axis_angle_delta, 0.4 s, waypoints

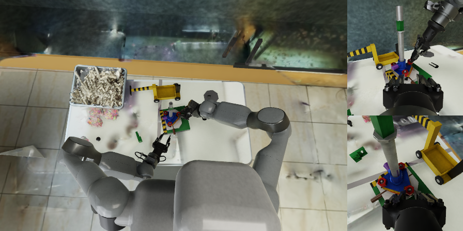R 512 12 93, 17 47 -87, 94 -33 0, 25. L 360 83 145, 84 -33 -43, -37 -93 0, 37. Camera 70 47 1388, 32 0 -95, 5 -100 1

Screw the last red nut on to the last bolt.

right position: -0.6 0.3 -0.1; rotation: 0.02 0.01 -1.00 19.5; gripper: 0.0
left position: 0.0 0.0 0.0; rotation: 0.15 -0.81 -0.57 0.3; gripper: 3.7
